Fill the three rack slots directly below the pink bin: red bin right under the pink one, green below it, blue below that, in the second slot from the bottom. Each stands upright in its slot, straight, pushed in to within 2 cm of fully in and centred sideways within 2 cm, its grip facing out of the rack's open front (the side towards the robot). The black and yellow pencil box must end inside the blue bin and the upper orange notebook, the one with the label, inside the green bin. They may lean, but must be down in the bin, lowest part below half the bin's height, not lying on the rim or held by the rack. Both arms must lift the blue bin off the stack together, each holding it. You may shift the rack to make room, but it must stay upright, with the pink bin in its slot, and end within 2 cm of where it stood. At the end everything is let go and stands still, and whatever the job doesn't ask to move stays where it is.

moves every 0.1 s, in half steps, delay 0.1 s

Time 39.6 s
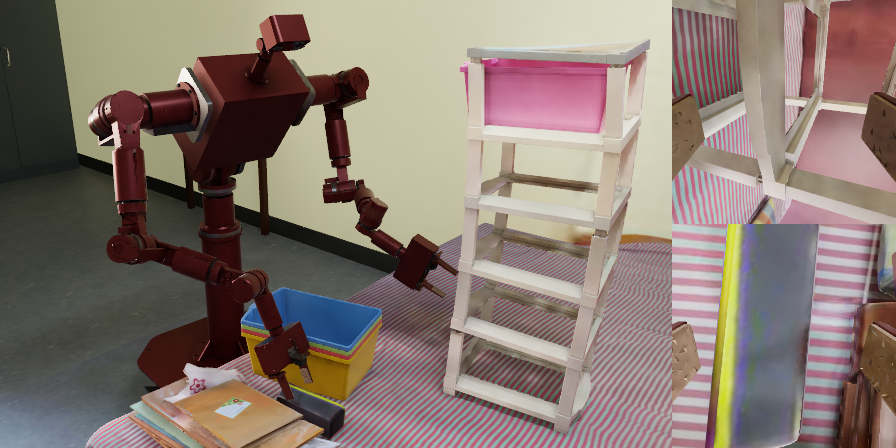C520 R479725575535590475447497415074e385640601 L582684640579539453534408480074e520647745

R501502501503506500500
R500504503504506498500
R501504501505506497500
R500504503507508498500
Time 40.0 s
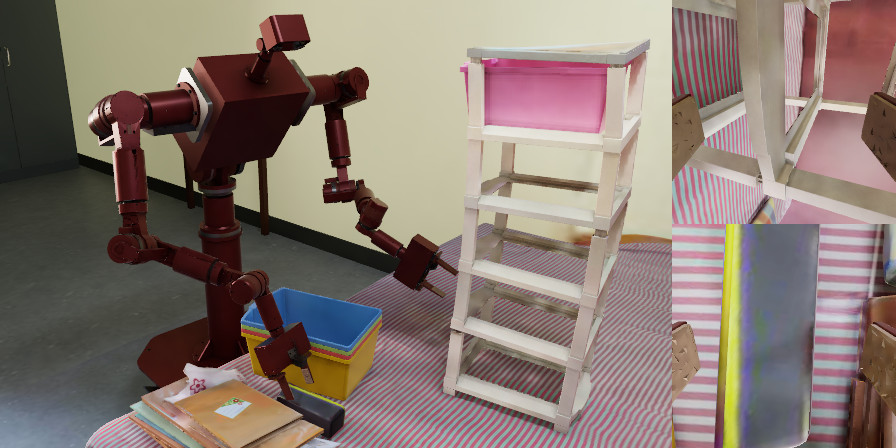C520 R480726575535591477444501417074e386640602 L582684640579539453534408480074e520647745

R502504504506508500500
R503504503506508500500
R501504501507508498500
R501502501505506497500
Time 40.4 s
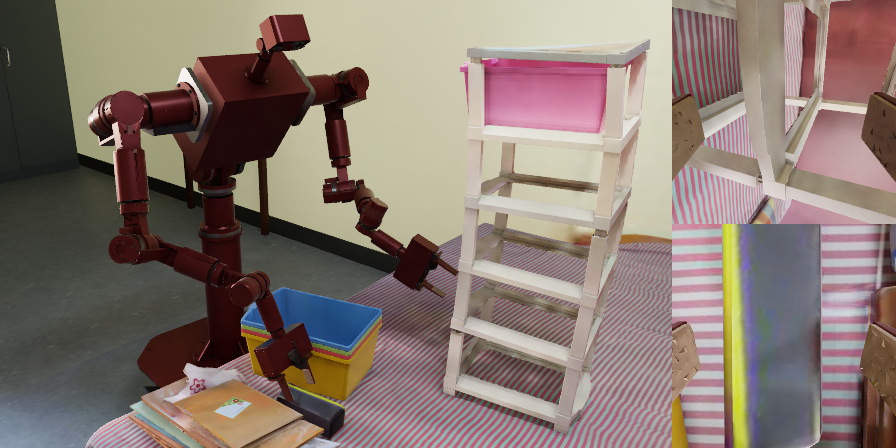C520 R480726576535591479439505421074e386640603 L582684640579539453534408480074e520647745

hold
hold
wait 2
R503512500
R507524498
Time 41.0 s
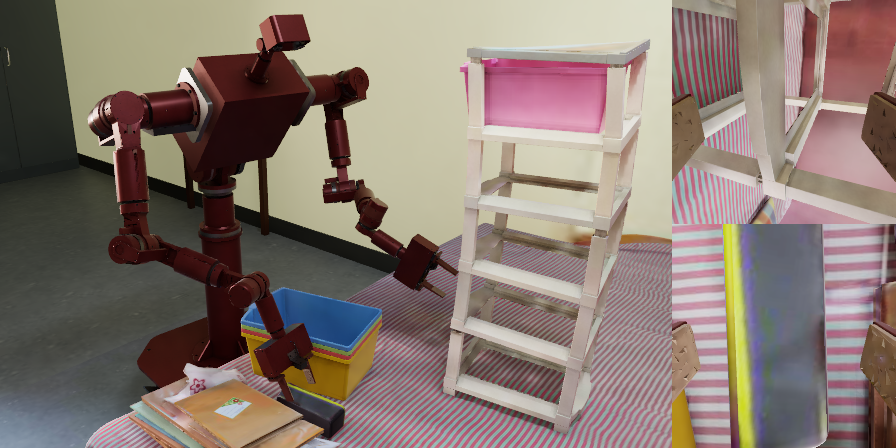C520 R480727576535591480438507422074e387640603 L582684640579539453534408480074e520647745

R508526497
R510524495
R510524495
R511526497499500501500
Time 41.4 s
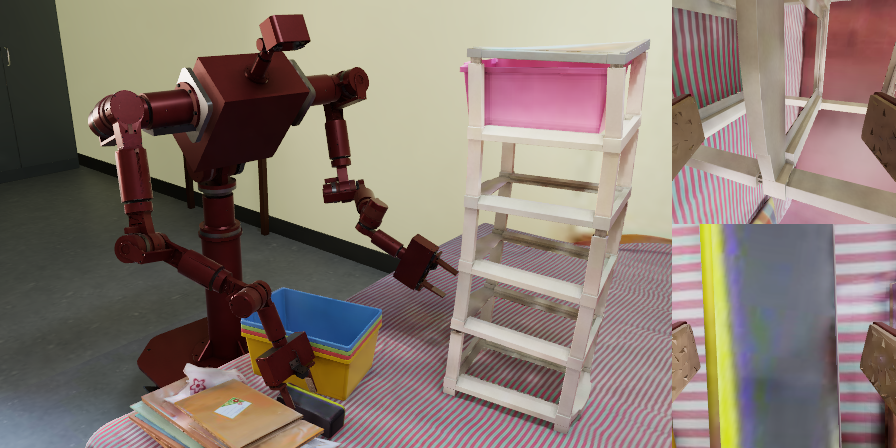C520 R481733575535592480437507422074e391640604 L582684640579539453534408480074e520647745

R511526497
R511524497
R507512498
hold
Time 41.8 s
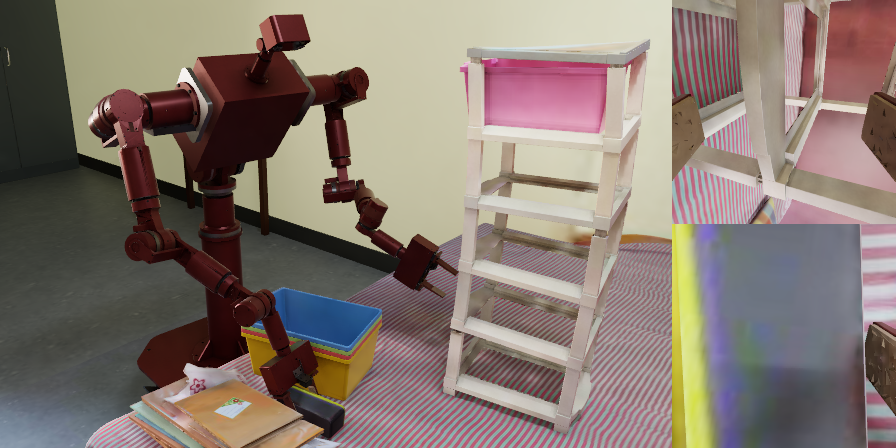C520 R483739575534592480437506422074e396638605 L582684640579539453534408480074e520647745

R500498500500500500460
R500498500500500500460
R500500497500500500475
R499500499500500500477
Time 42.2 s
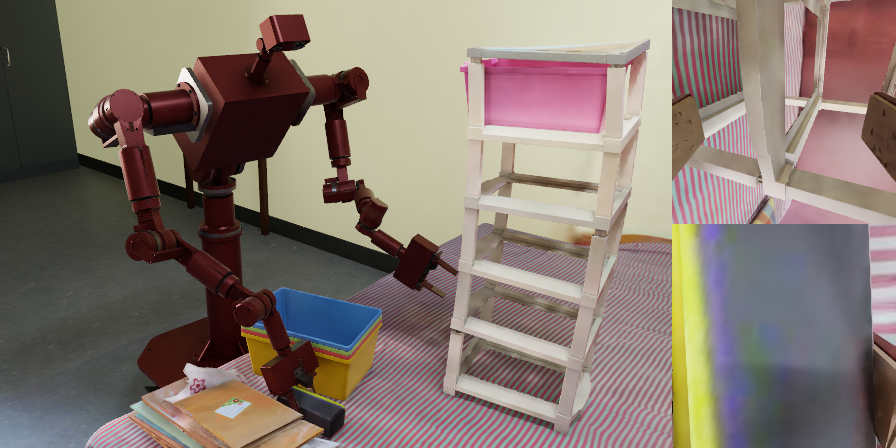C520 R484738575534592480437506422054e396638605 L582684640579539453534408480074e520647745

R489468506500500500477
R479438511500500500477
R478418507
R483408507
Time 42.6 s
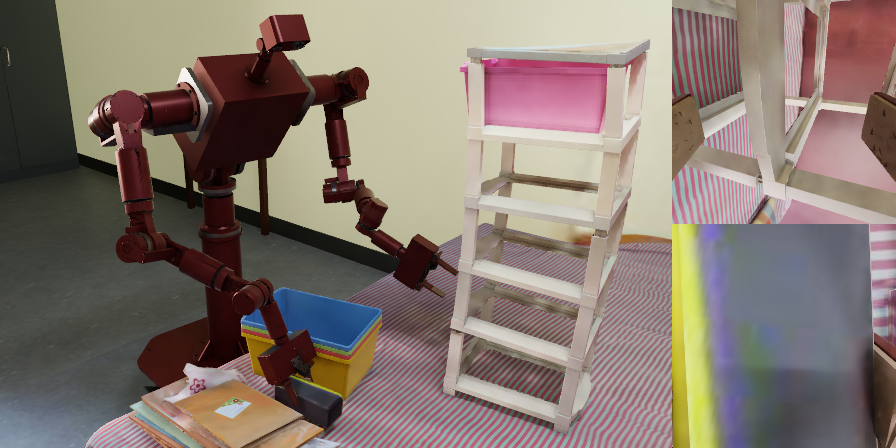C520 R482729576535592480437507422054e390640603 L582684640579539453534408480074e520647745

R488400505
R488402505
R489398503
R490396502
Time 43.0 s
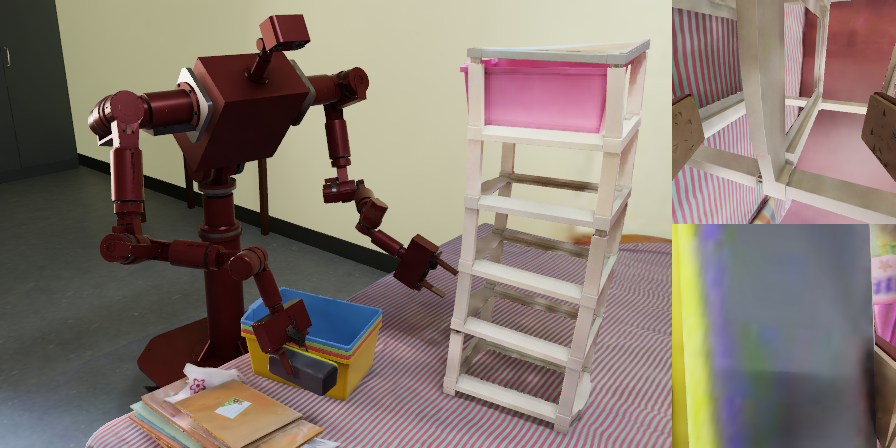C520 R479707577535592480437506422054e383639598 L582684640579539453534408480074e520647745

R490396502
R490396502
R496442502
R500484500
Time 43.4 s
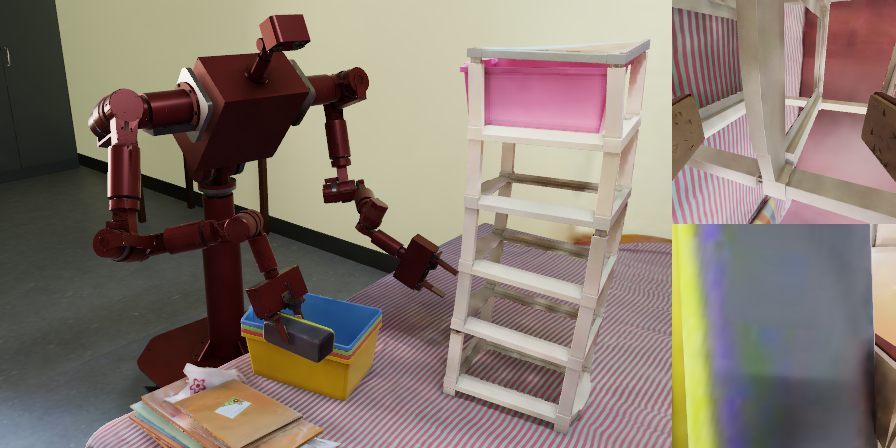C520 R478687578535591479437506422054e382636592 L582684640579539453534408480074e520647745

hold
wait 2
R501502511500498500490
R504502522500496500490
R504502522
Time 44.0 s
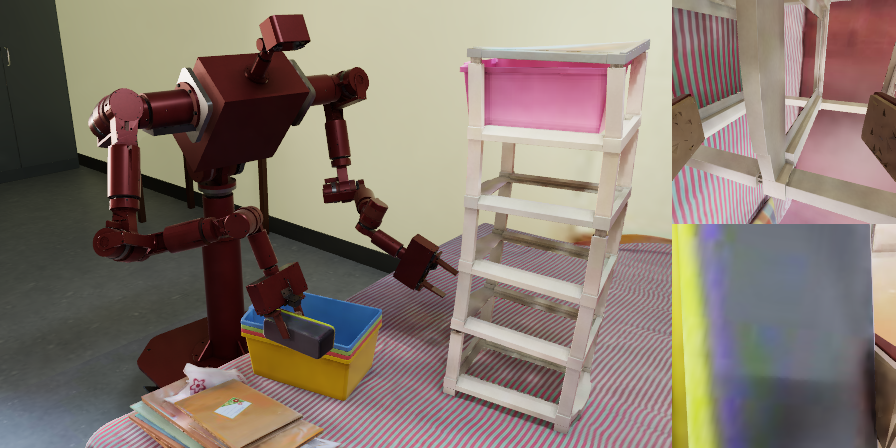C520 R478686579535591480438506422054e383636592 L582684640579539453534408480074e520647745

R506500524500496500490
R506500527500494500490
R504502528
R504502528500496500490
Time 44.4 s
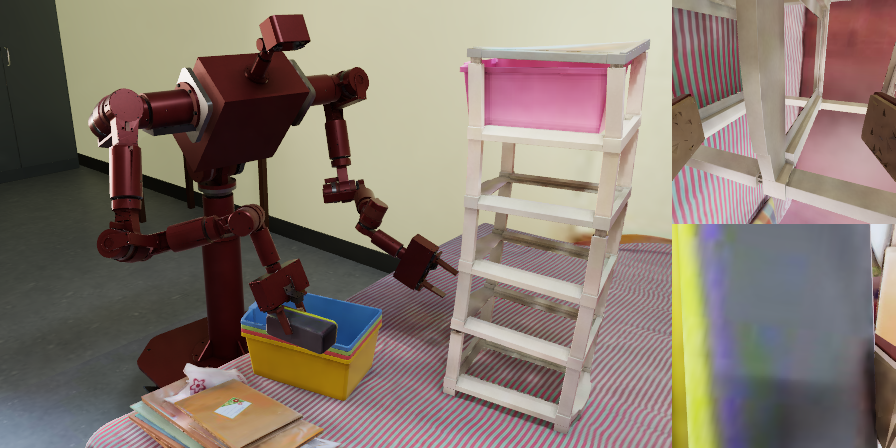C520 R479686584535591481440506420054e384637594 L582684640579539453534408480074e520647745

R504502528501496501490
R506500529500496500490
R506500527501496499490
R504502528501494499490
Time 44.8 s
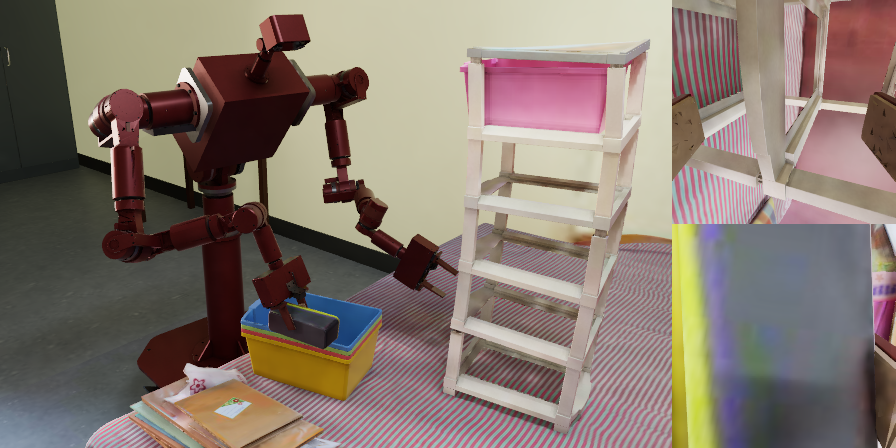C520 R480687591536592482443506418054e385638596 L582684640579539453534408480074e520647745

R504502528
R506502529500496500490
R506500529500496500490
R506500529500494500490
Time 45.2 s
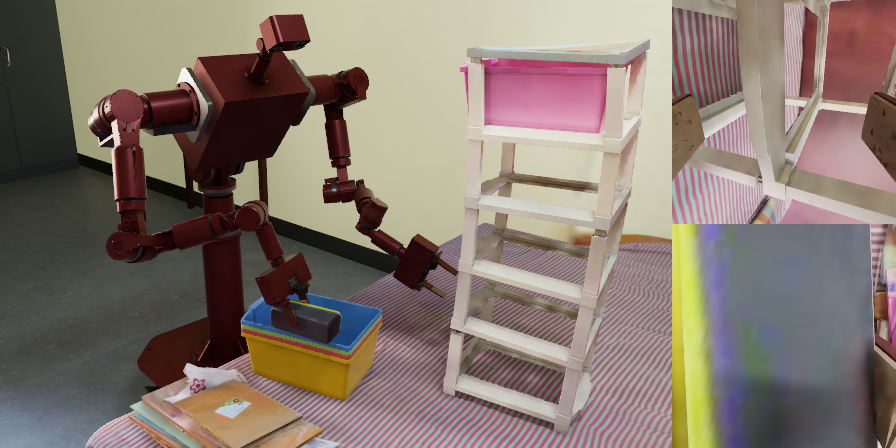C520 R481687596537591483445507417054e385638598 L582684640579539453534408480074e520647745

R506502529
R504502528500496500490
R504500522
R506500524501496501490
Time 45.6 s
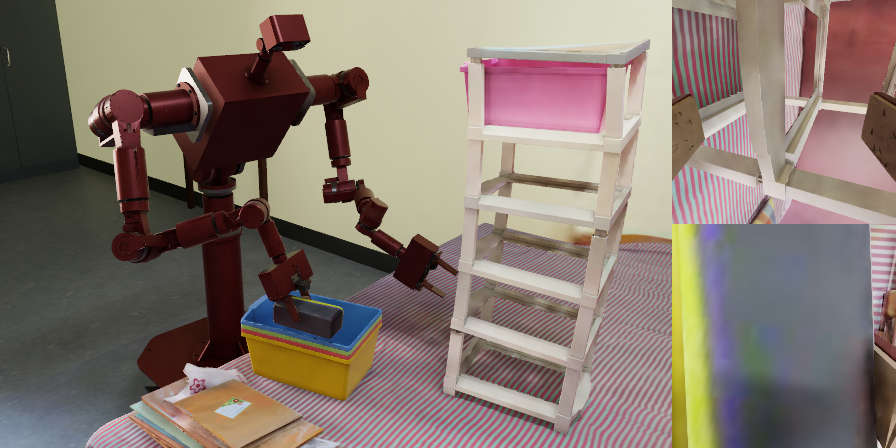C520 R482687602537591484448507415054e387639601 L582684640579539453534408480074e520647745

R506500527501496501490
R504502528500496500490
R506502529500494500490
R506500529
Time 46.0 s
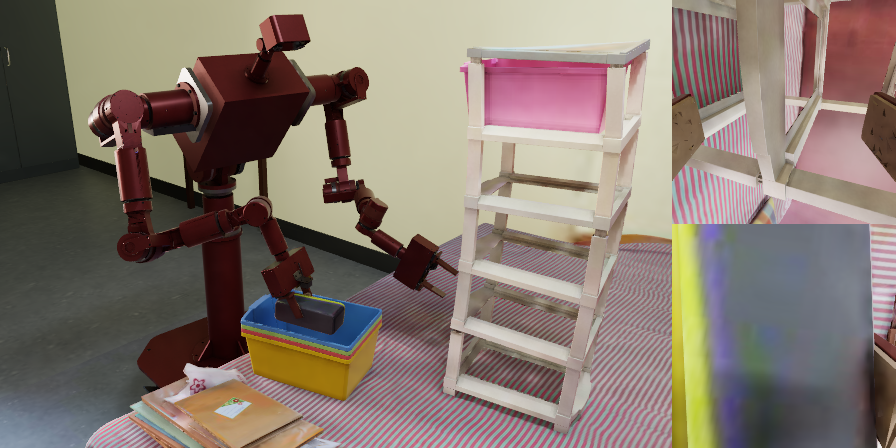C520 R483687607537592486450507413054e388640603 L582684640579539453534408480074e520647745

R506500527500496500490
R504502528500496500490
R504502522501496499490
R506502524501496499490
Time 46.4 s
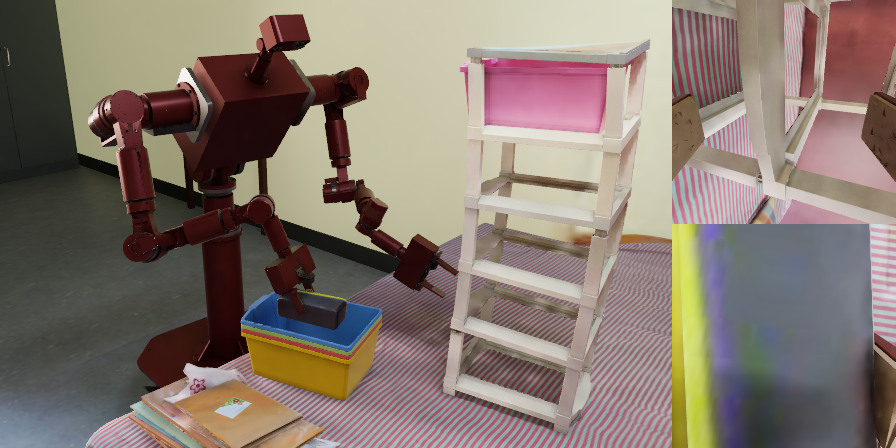C520 R484688613538592487453507412054e390640606 L582684640579539453534408480074e520647745

R506502527500496500490
R506502529500496500490
R506502529500496500490
R504502528500496500490
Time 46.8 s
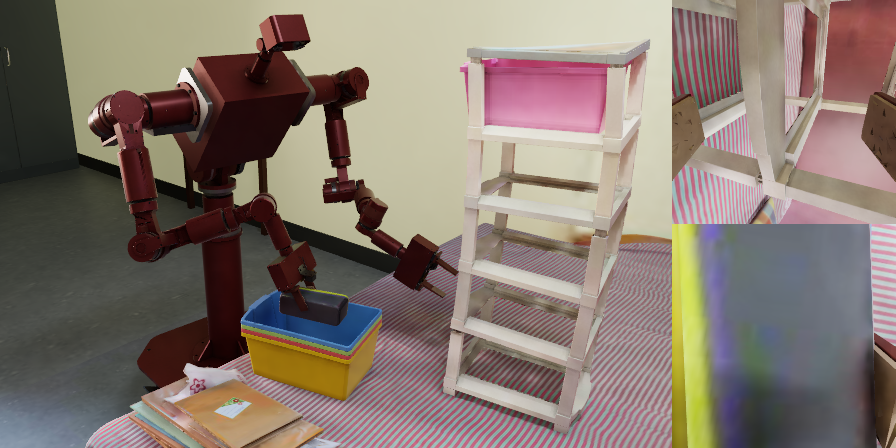C520 R485688618538592488456507411054e391641608 L582684640579539453534408480074e520647745

R504502528500494500490
R506502529
R504500522
R504508520500496500490
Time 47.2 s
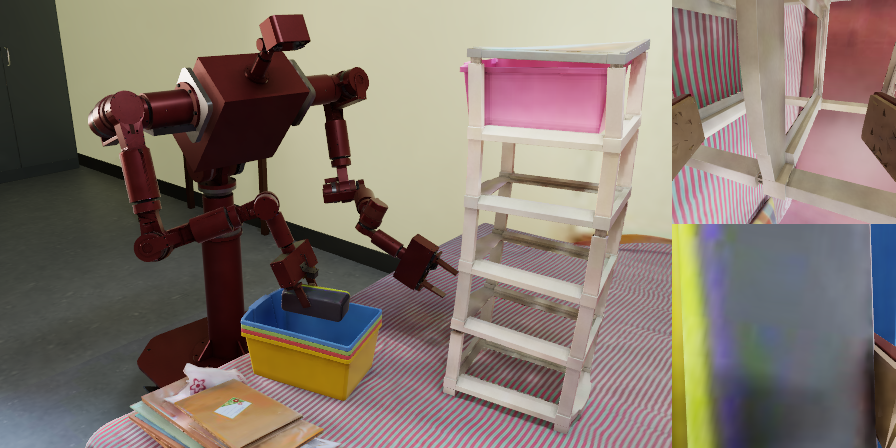C520 R486689624539592490458507409054e392641610 L582684640579539453534408480074e520647745

R504516520
R505518521
R505518521500498500490
R505518521501496499490
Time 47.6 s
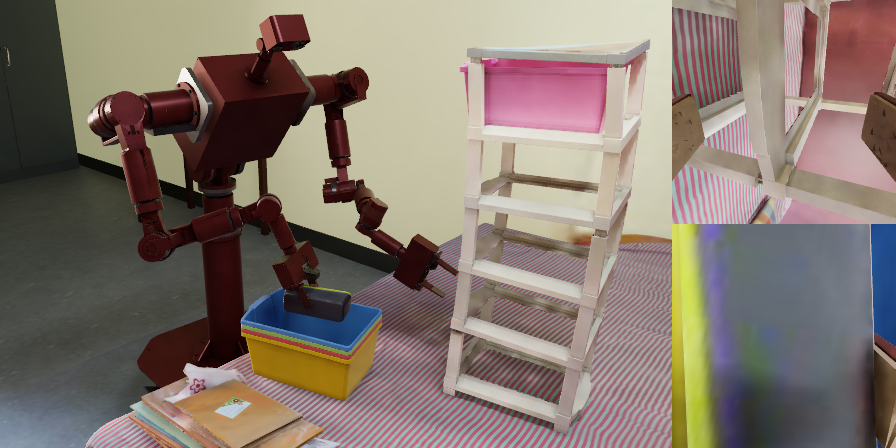C520 R487692628539592490460507409054e393642613 L582684640579539453534408480074e520647745

R505520521
R504512514
R502514507
R502524504
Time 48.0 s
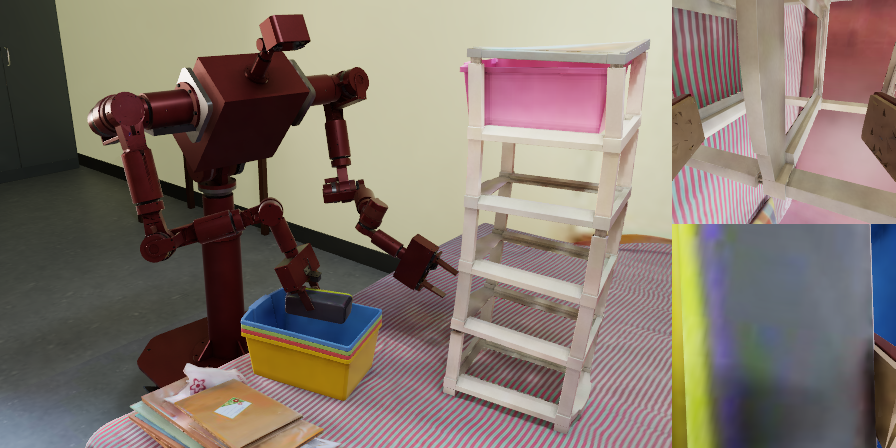C520 R488695632540591491461508408054e393642615 L582684640579539453534408480074e520647745

R502528507
R502526507
R503526505
R503528505
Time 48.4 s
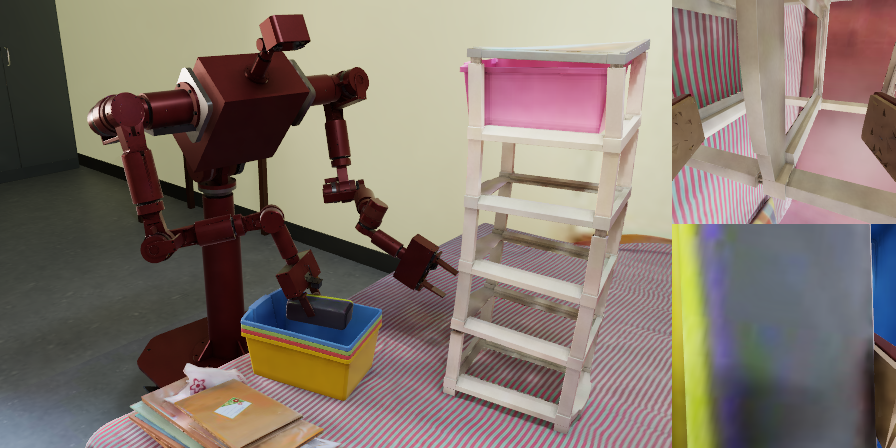C520 R488701633539592491461508408054e392643617 L582684640579539453534408480074e520647745

R502526507
R502520504
R500522503
R500526503
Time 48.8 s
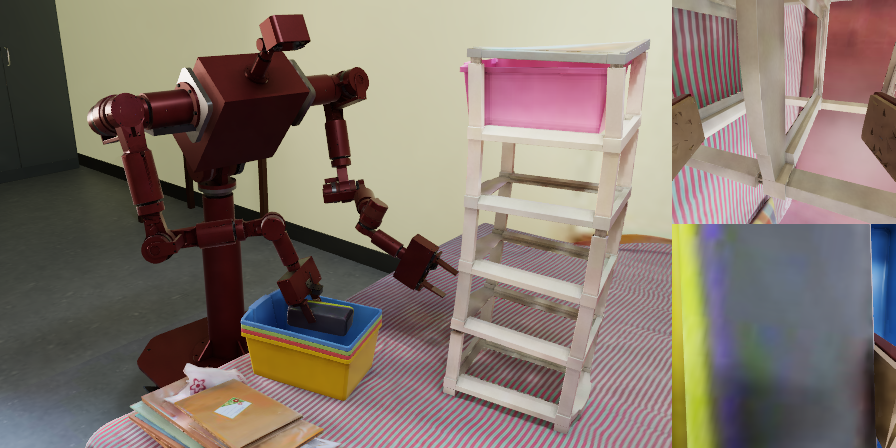C520 R489706634540591491461508408054e392643618 L582684640579539453534408480074e520647745

R502528504
R503526503
R501526501
R501526501
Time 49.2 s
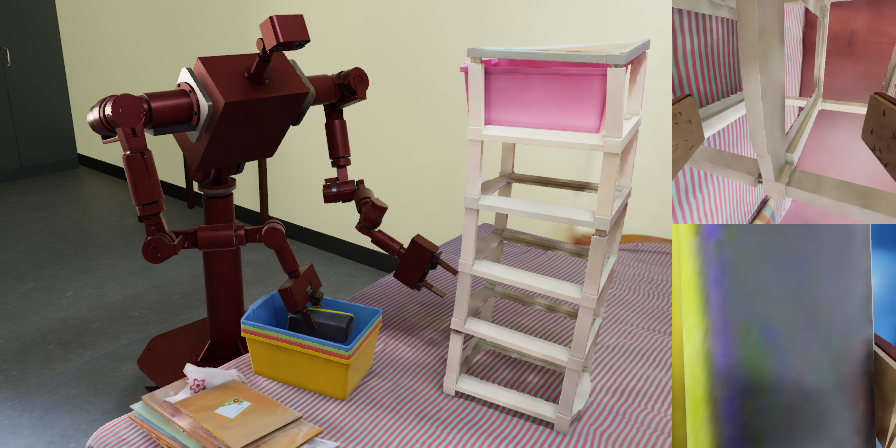C520 R489712634539592491461508408054e392644620 L582684640579539453534408480074e520647745

R500524503
R500522503
R500512503
R500512500
